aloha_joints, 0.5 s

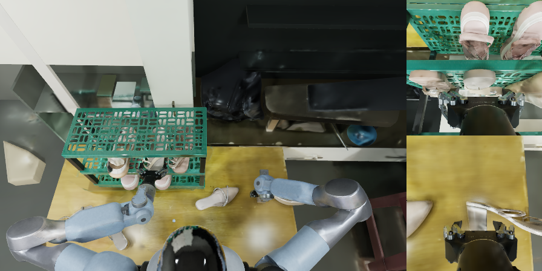R joints -138 -39 63 105 144 -16 43, 388 -337 47, 9 -15 -98, -8 -99 14, 77. L joints -7 -20 67 -136 92 4 65, 486 213 289, 88 0 -47, 0 100 0, 98. Camera 22 -17 1361, 49 0 -87, 1 -100 1
[-0.123, -0.340, 1.161, -2.370, 1.605, 0.066, 1.139, 0.95, -2.405, -0.687, 1.092, 1.825, 2.507, -0.276, 0.758, 0.74]

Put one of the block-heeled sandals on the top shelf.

[-0.124, -0.303, 1.166, -2.439, 1.610, 0.060, 1.167, 0.95, -2.456, -0.711, 1.097, 1.778, 2.493, -0.258, 0.728, 0.73]
